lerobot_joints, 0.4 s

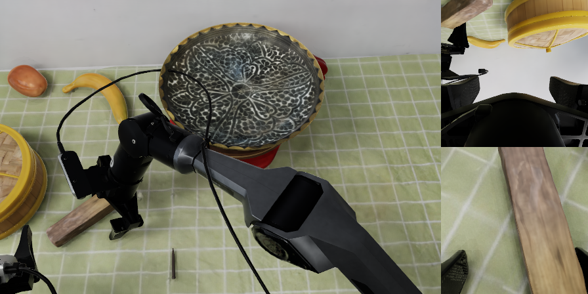R joints 51 149 -130 29 62 -72, 273 203 18, -21 45 -87, 89 46 2, 86. L joints 7 0 0 7 21 -3, 177 322 171, 95 13 -28, -11 99 12, 100. Camera -11 -2 709, 52 -1 -86, -3 -100 -1
{"right_j1.pos": 51.1, "right_j2.pos": 149.0, "right_j3.pos": -129.7, "right_j4.pos": 29.0, "right_j5.pos": 62.1, "right_j6.pos": -72.3, "right_grip.pos": 87, "left_j1.pos": 6.8, "left_j2.pos": 0.2, "left_j3.pos": -0.4, "left_j4.pos": 7.2, "left_j5.pos": 20.6, "left_j6.pos": -3.1, "left_grip.pos": 100}

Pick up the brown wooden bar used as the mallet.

{"right_j1.pos": 51.1, "right_j2.pos": 149.1, "right_j3.pos": -129.9, "right_j4.pos": 29.0, "right_j5.pos": 62.1, "right_j6.pos": -72.3, "right_grip.pos": 12, "left_j1.pos": 6.8, "left_j2.pos": 0.2, "left_j3.pos": -0.4, "left_j4.pos": 7.2, "left_j5.pos": 20.6, "left_j6.pos": -3.1, "left_grip.pos": 100}
